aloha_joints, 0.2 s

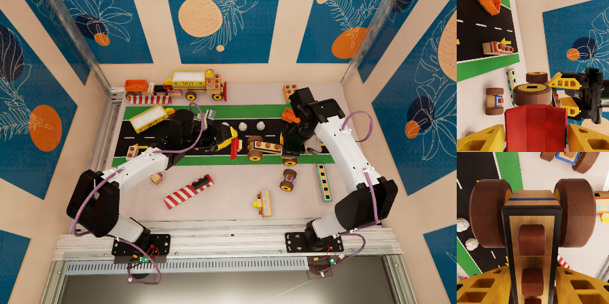R joints 16 85 88 -81 -12 110, 267 -194 212, 12 25 -96, -99 7 -11, 31. L joints -33 86 55 10 41 -64, 301 -17 234, 24 -94 -26, -14 -30 95, 43. Camera -166 -1 943, 50 -1 -87, -1 -100 0
[-0.572, 1.494, 0.966, 0.179, 0.723, -1.123, 0.46, 0.279, 1.485, 1.533, -1.418, -0.209, 1.924, 0.33]

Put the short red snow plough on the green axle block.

[-0.563, 1.546, 0.927, 0.335, 0.761, -1.175, 0.00, 0.279, 1.485, 1.533, -1.418, -0.209, 1.924, 0.00]
